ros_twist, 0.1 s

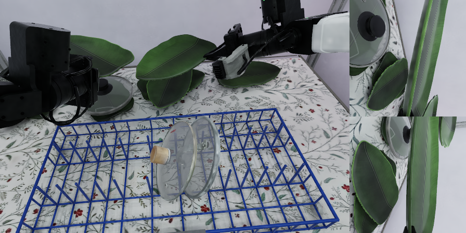R 530 -115 182, 38 83 -41, 26 33 91, 2. L 467 163 191, 88 -13 -45, 43 -16 89, 5. Camera 37 -11 486, 69 -1 -73, -6 -100 -3

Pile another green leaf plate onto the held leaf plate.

right_twist: {linear: {x: 0.000, y: 0.000, z: 0.000}, angular: {x: 0.00, y: 0.00, z: 0.00}}
right_gripper: {position: 0.000}
left_twist: {linear: {x: -0.040, y: -0.131, z: 0.034}, angular: {x: -0.02, y: 0.01, z: -0.27}}
left_gripper: {position: 0.000}
